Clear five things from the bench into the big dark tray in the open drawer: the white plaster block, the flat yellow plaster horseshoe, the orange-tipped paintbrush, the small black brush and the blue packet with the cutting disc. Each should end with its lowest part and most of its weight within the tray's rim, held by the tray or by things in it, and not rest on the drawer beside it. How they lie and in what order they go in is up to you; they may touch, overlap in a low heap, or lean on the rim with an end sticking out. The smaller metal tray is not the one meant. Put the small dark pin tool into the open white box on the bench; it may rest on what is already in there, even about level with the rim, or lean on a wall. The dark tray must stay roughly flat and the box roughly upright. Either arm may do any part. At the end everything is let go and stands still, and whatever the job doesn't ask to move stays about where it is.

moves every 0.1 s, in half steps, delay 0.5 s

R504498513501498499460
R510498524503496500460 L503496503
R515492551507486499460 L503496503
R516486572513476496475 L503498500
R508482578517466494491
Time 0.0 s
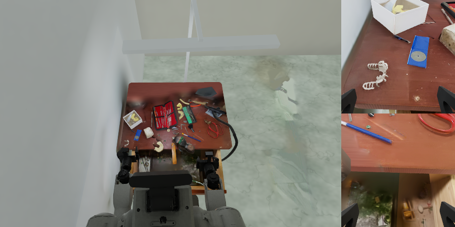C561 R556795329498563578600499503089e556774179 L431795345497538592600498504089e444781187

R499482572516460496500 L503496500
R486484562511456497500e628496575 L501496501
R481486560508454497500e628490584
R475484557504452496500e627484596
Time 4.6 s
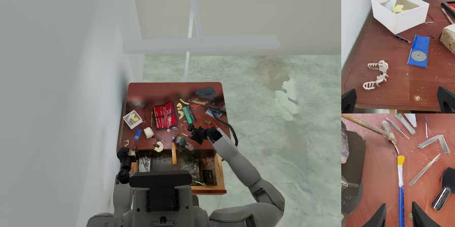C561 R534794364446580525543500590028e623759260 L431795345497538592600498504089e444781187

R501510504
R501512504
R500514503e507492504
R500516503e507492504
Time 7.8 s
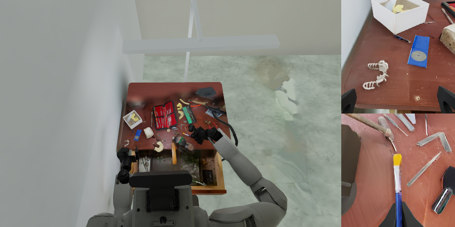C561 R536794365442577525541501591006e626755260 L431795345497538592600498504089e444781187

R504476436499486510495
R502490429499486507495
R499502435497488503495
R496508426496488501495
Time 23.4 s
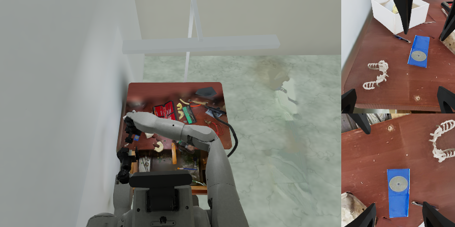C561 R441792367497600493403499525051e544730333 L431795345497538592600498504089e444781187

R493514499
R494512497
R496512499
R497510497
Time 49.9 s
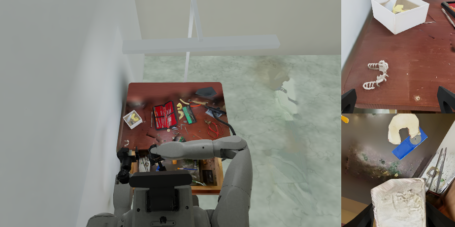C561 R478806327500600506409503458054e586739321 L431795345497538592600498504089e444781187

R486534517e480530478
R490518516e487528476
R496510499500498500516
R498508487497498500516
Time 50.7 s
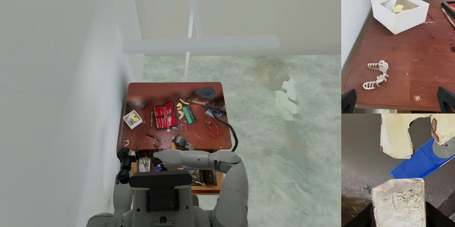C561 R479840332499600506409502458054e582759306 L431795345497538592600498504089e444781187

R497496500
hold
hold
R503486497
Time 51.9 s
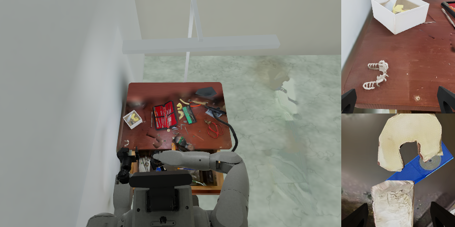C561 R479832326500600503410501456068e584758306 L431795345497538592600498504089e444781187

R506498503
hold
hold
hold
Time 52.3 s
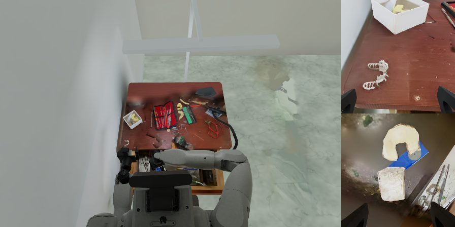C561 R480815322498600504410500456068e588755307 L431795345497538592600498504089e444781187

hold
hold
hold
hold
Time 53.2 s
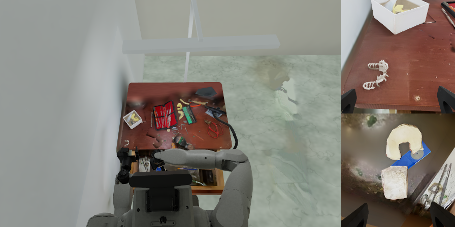C561 R481815323499600504410501457068e589754308 L431795345497538592600498504089e444781187

done
